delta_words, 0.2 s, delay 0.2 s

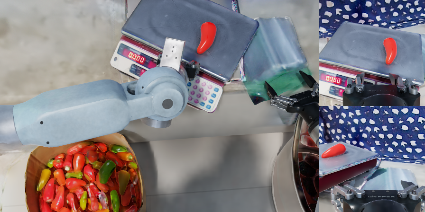R 337 824 439, -30 29 91, 95 1 32, 104. L 57 764 455, 18 72 67, 97 0 -26, 59. Camera 1381, 0 92 39, 100 0 0

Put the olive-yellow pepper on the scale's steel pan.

L left 37 down 21 near 49 tipnear 1 ccw 2 close 1
